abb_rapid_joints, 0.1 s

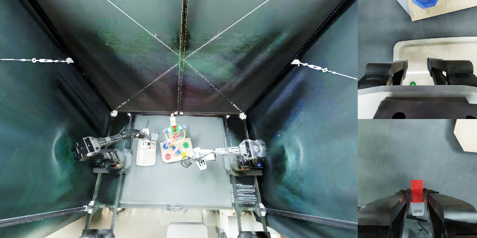R joints 1 2 21 0 79 -15, -5 -175 114, 1 -23 -97, 96 27 -6, 13. L joints 35 -15 48 -13 43 44, 140 227 80, 1 -29 -96, -100 2 -2, 29. Camera -218 19 1240, 44 -2 -90, 1 -100 2
T_ROB_R: MoveAbsJ [0.7,2.4,21.3,0.5,78.6,-14.7], vmax, fine, tool0;
T_ROB_R: g_MoveTo 13.4;
T_ROB_L: MoveAbsJ [35.2,-14.7,48.2,-12.5,42.7,44.1], vmax, fine, tool0;
T_ROB_L: g_MoveTo 29.0;

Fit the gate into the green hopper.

T_ROB_R: MoveAbsJ [2.4,3.5,15.5,-3.0,80.8,-22.3], vmax, fine, tool0;
T_ROB_R: g_MoveTo 0.0;
T_ROB_L: MoveAbsJ [35.7,-12.8,50.2,-13.0,41.4,44.7], vmax, fine, tool0;
T_ROB_L: g_MoveTo 30.2;
